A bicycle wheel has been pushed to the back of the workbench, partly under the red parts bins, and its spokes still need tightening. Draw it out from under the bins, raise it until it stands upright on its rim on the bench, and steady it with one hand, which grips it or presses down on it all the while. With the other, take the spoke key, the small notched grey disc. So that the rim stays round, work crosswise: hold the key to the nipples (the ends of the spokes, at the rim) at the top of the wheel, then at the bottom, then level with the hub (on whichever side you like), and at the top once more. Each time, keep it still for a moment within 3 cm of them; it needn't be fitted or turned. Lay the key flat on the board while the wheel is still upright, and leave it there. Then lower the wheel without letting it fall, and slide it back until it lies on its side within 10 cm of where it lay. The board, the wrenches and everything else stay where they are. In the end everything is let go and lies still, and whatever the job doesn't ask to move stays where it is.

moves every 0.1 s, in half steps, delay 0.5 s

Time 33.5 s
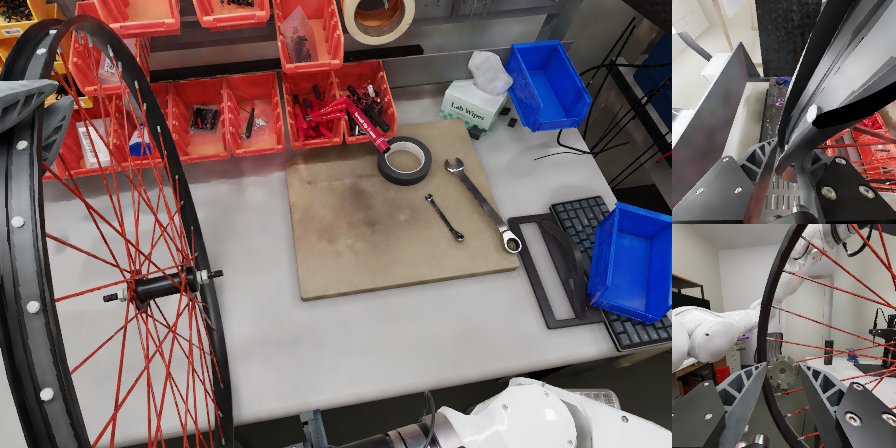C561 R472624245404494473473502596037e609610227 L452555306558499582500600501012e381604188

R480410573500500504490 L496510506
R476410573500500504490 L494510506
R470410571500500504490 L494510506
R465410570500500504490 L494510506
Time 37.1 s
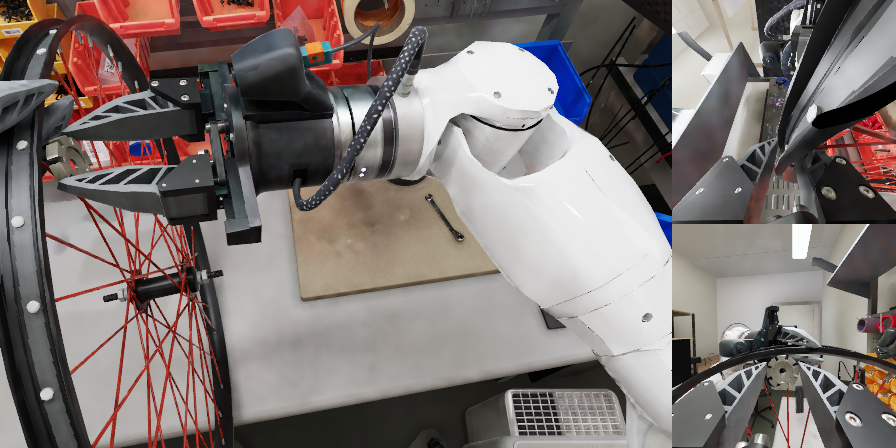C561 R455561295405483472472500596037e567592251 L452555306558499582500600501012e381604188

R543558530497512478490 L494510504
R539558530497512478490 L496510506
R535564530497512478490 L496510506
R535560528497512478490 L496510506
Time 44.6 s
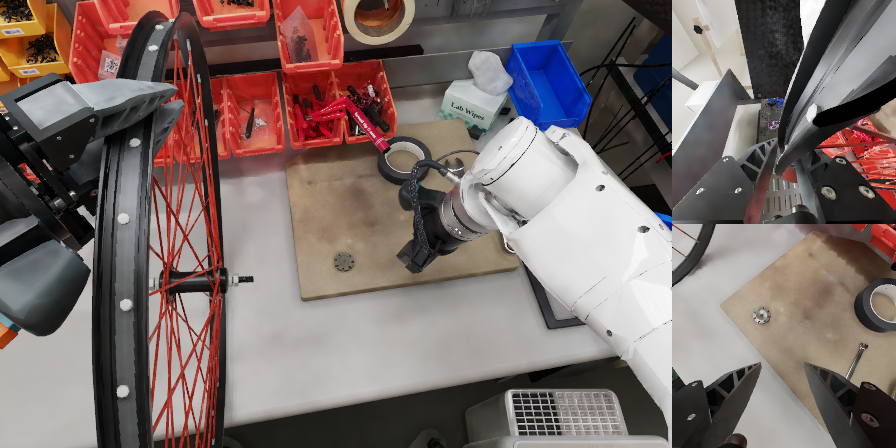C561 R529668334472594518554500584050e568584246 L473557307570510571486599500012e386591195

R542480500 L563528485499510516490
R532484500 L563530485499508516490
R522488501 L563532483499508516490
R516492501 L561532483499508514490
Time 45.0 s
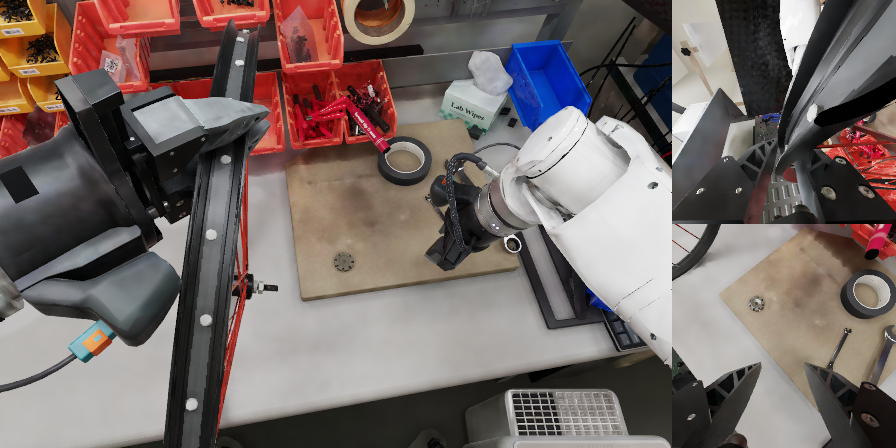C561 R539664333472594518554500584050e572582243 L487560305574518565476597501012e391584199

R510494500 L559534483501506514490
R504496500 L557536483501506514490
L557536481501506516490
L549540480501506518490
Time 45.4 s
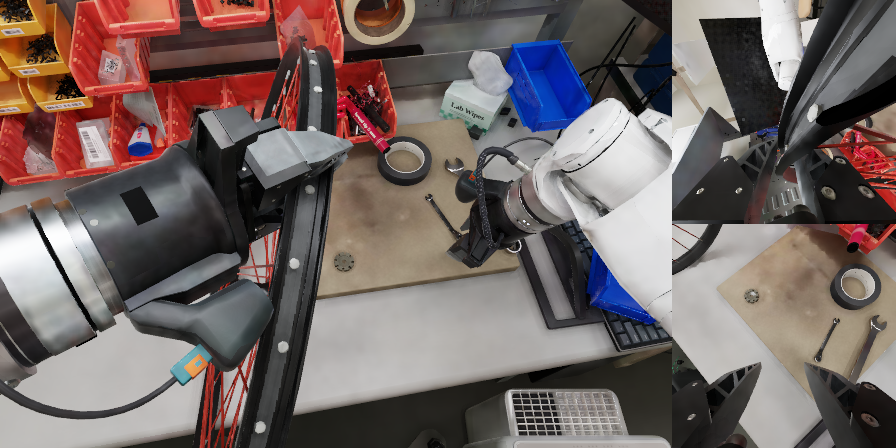C561 R545661332471594518554500584050e574581242 L501565301576525559466594504012e395578202

L543546478503506520490
L537546478505506520490
L527550481505504520490
L519554483507502520490
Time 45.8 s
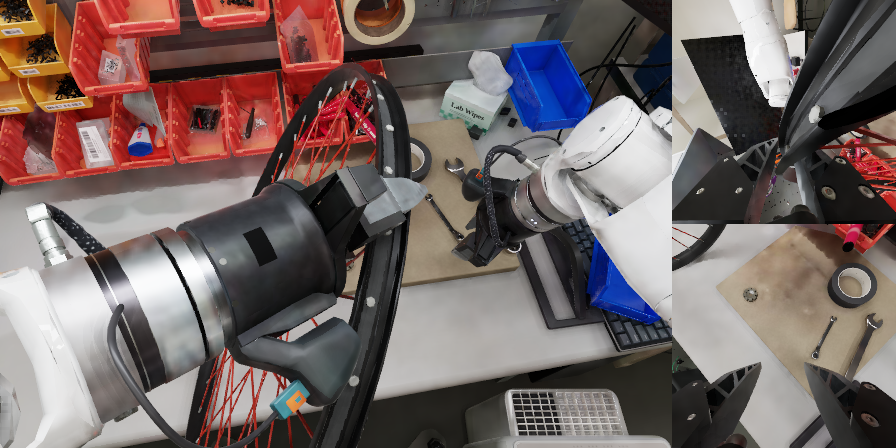C561 R547661332472594518554500584050e574581242 L514572297576533555457590506012e400573204

L515556485507502520490
L509560488505502518490
L504558492505502518490
L500560494505500518490
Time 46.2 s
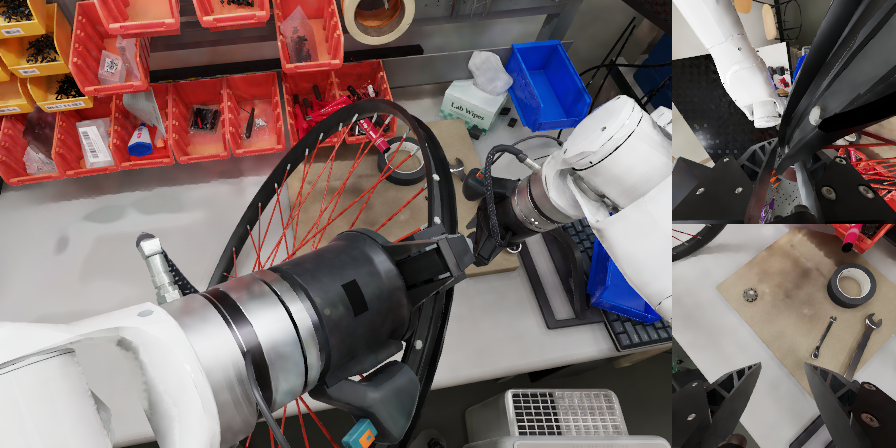C561 R547660333471594519554500584050e574581242 L522584292573544552444582510012e405570206

L498560496505500518490
L494562500505500518490
L492560502505498516490
L492560504505498514490
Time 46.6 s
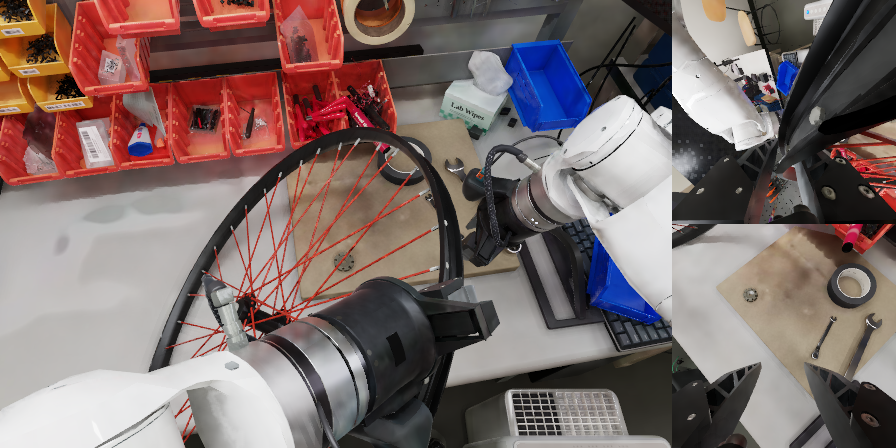C561 R547660332471594518554500584050e574581242 L524598289567553553432572514012e408567206

L490562504505498516490
L490562506505498516490
L488560507505500514490
L486562509505500514490
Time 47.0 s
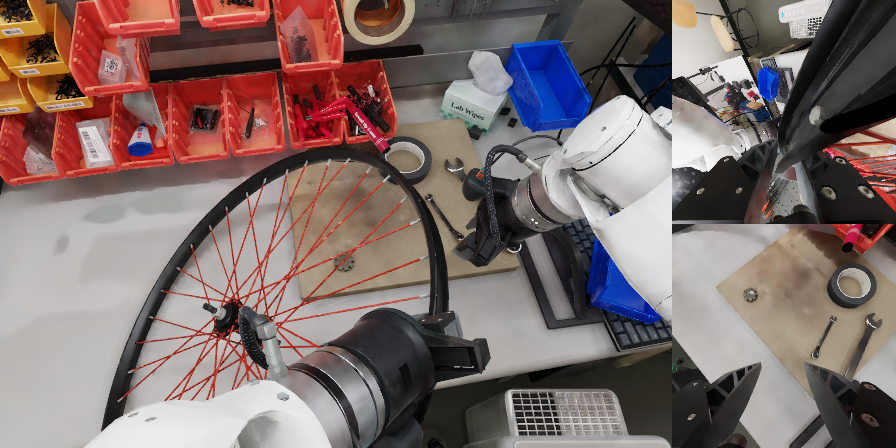C561 R547660332471594518554500584050e574581242 L523613288559560554423561516012e411565207

L486560509505498514490
L484560507503498514490
L482560509503498512490
L481560511503498512490
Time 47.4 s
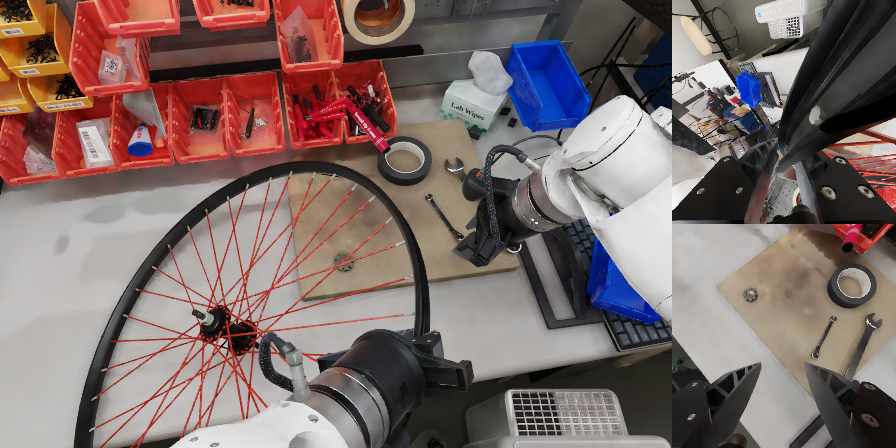C561 R547660332471594518554500584050e574581242 L521627288551565556416551517012e414564209

L479560511503500512490
L479560511505500512490
L477560511505500512490
L478560509503500512490
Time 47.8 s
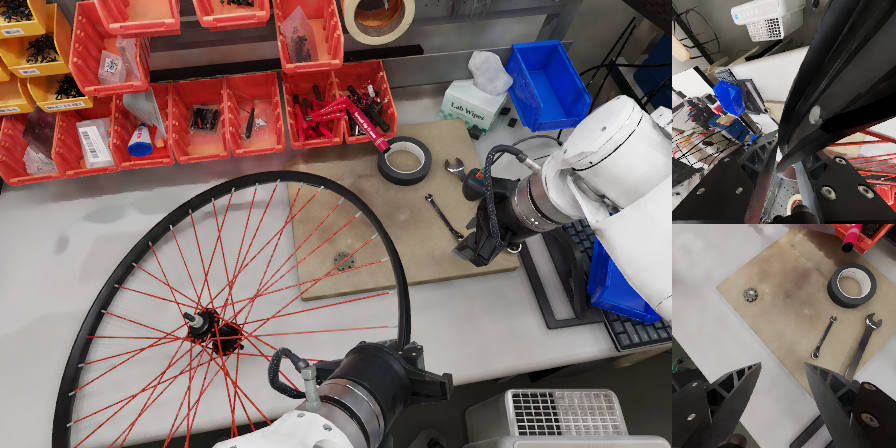C561 R547660332471594518554500584050e574581242 L517642289543569558410541517012e418563212

L474558509503500512490
L472558509503502512490
L459550510504504510490
L449540510502504508490
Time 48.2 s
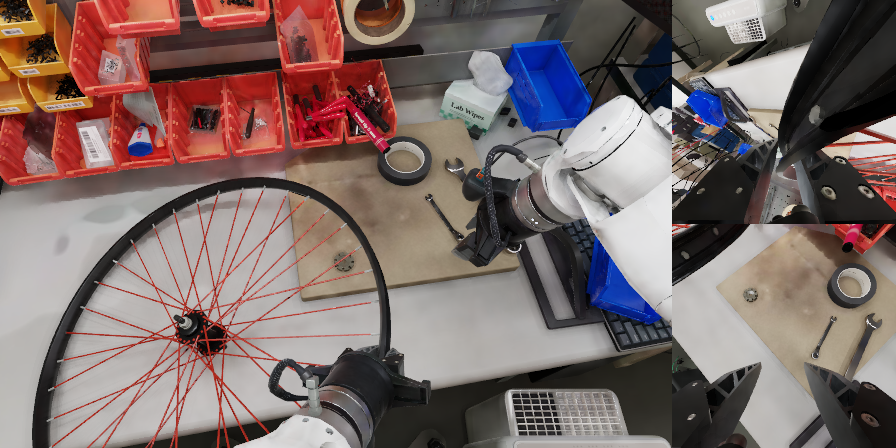C561 R547660332471594518554500584050e574581242 L513656290536572559407531518012e423563217

L453528512502502506490
L445514509498506504490
L432506507494510502490
L420504508494508502490
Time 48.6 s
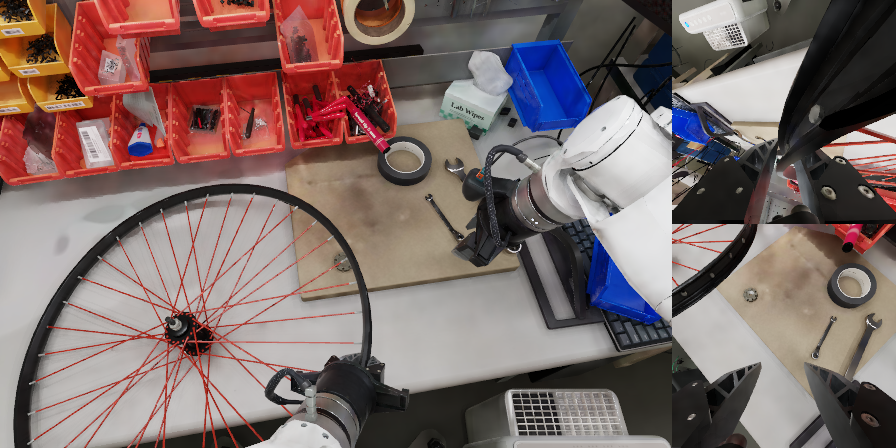C561 R547660332471594518554500584050e574581242 L506669291530574560405522521012e425564220

L417506510494508504490
L417508510494510506490
L419506514496510506490
L421506518496510504490
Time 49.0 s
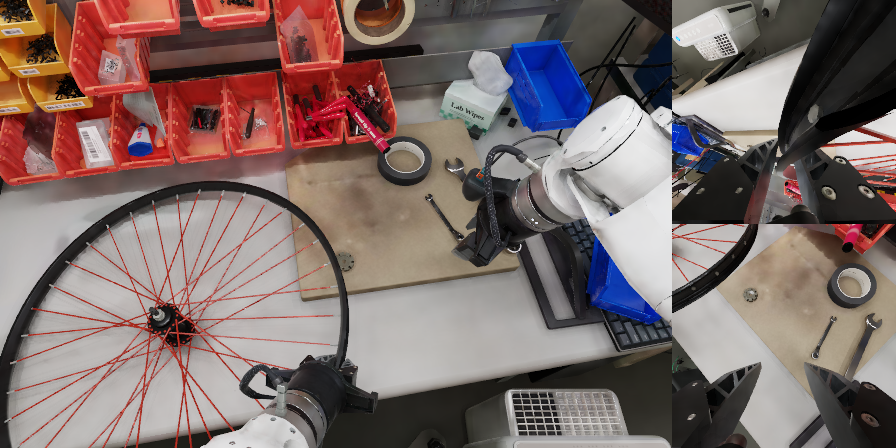C561 R547660332471594518554500584050e574581242 L496673291532576556406520527012e419566218

L421506522498512504490
L421506526498512504490
L424504530498510504490
L424502536500508504490
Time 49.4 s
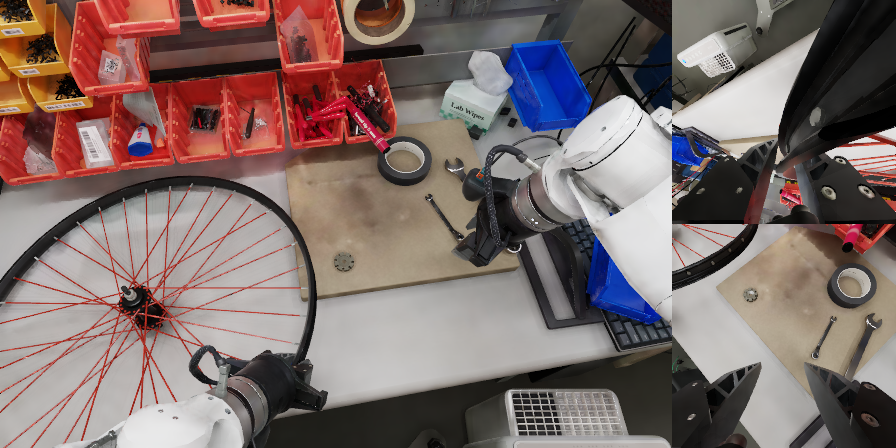C561 R547660332471594518554500584050e574581242 L481674292535580549408518536012e409569210

L426502536500510504490
L426504538500510502490
L428502541500508502490
L432502539500506502490
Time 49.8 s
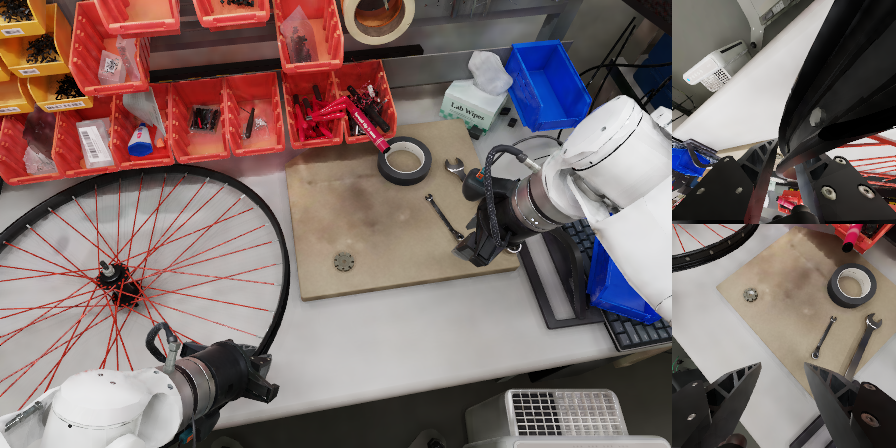C561 R547660332471594518554500584050e574581242 L467676295538582543412516545012e403572207

L453502526
L461504522502502502490
L465504520
L463502524500502500490
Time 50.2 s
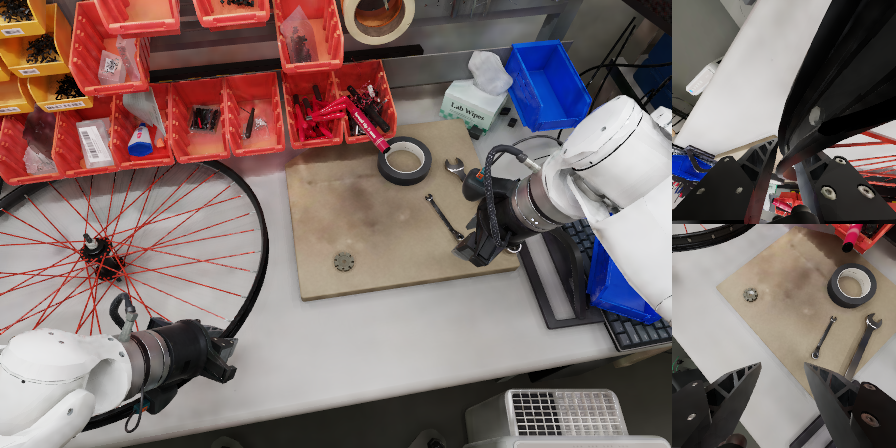C561 R547660332471594518554500584050e574581242 L454676302540583539417515553012e400576207

L469502519
L475502515
L479502513500500502490
L479502511
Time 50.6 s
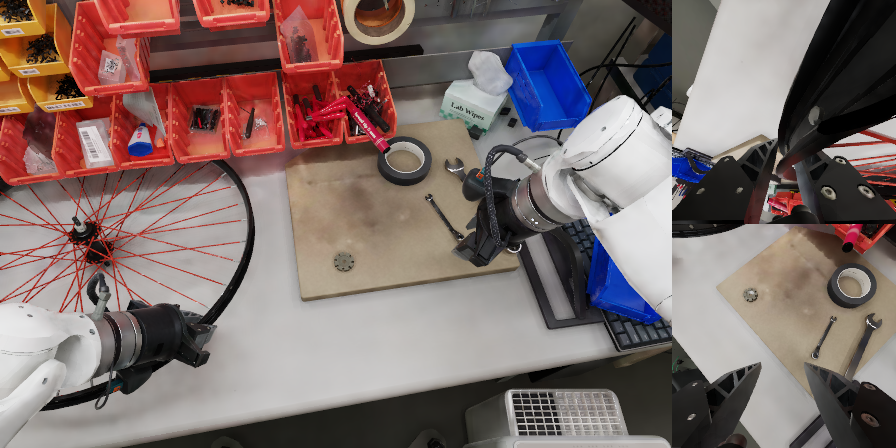C561 R547660332471594518554500584050e574581242 L447677306541583538419514556012e399578210

L479502511500502502490
L481500511
L483500511
L488500507
